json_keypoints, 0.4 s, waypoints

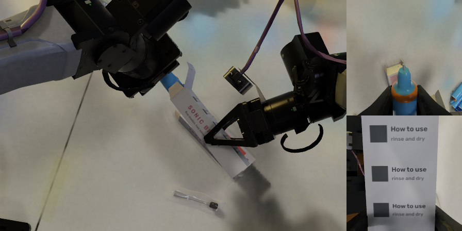R 208 -69 135, -36 83 -42, 36 -29 -88, 49. L 302 40 152, 33 -29 -90, 63 -64 44, 22. Camera 8 11 724, 36 -1 -93, 15 -99 7
{"right": {"points": [251.3, -168.5, 185.5, 195.6, -58.6, 165.3, 220.7, -78.6, 104.4]}, "left": {"points": [262.1, 74.3, 260.2, 315.5, 26.5, 161.7, 288.9, 53.6, 143.1]}}

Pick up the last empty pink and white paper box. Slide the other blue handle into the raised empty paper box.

{"right": {"points": [251.2, -168.5, 185.5, 195.7, -58.9, 164.5, 220.1, -78.4, 105.3]}, "left": {"points": [259.8, 66.7, 251.7, 302.3, 23.0, 147.9, 289.7, 35.8, 139.2]}}
